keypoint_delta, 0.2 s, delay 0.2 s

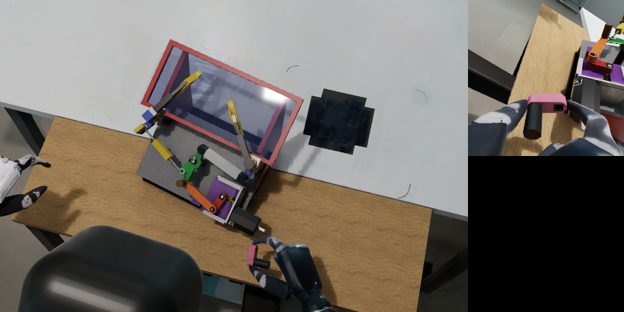R 38 1222 345, -78 50 38, 14 -45 88, 40, tips 2 85 169, 1 143 182, -12 97 120, -32 101 120, -51 103 119. L -346 1101 457, 64 69 34, 18 -57 80, 35, tips -13 107 157, -14 164 162, 5 116 106, 20 117 104, 41 119 105. Camera 1315, 0 91 41, 100 0 0

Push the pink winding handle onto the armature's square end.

R537528501490442553487482483t500500500 L501498500502496504501502498t500501500i500500500m500500500
